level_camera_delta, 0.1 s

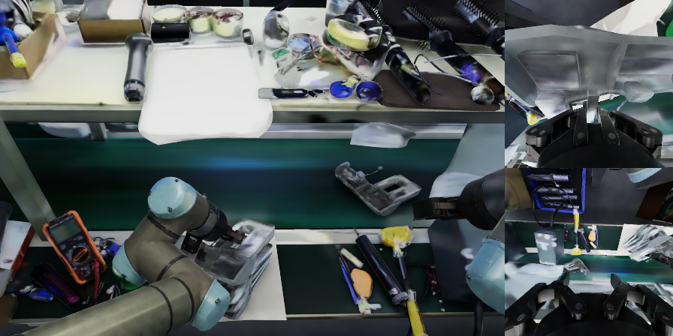R 347 524 383, -1 88 48, -100 1 -3, 87. L -37 793 501, 32 90 31, -87 13 48, 19. Camera 952, 2 73 68, 100 -2 0

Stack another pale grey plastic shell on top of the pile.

L499505501500500500481
